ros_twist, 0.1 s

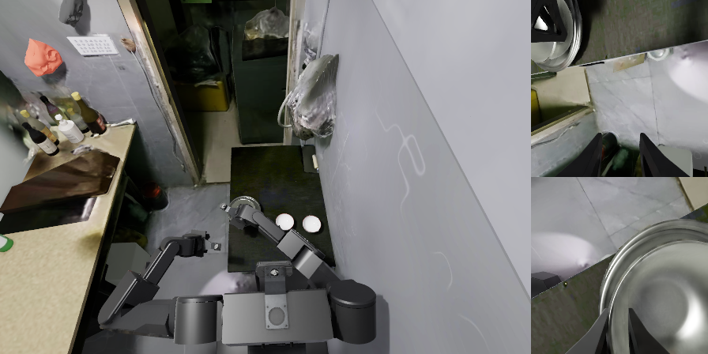R 471 144 64, 28 29 -91, 87 -47 12, 14. L 347 265 129, 43 -27 -86, -86 16 -48, 30. Camera -101 25 1278, 55 -2 -83, -4 -100 -1

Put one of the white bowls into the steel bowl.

right_twist: {linear: {x: -0.033, y: -0.023, z: 0.048}, angular: {x: -0.06, y: 0.06, z: 0.00}}
right_gripper: {position: 0.015}
left_twist: {linear: {x: 0.000, y: 0.000, z: 0.000}, angular: {x: 0.00, y: 0.00, z: 0.00}}
left_gripper: {position: 0.030}
